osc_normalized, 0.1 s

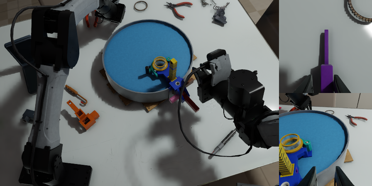R 319 -75 126, 79 54 -29, 56 -83 0, 23. L 606 230 17, 48 -11 -87, -24 -97 -1, 25. Camera -88 -1 737, 46 12 -88, 13 -99 -7

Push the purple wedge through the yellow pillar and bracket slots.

[0.000, 0.000, 0.000, 0.000, 0.000, 0.000, 0.55, 0.000, 0.000, 0.000, 0.000, 0.000, 0.000, 0.49]
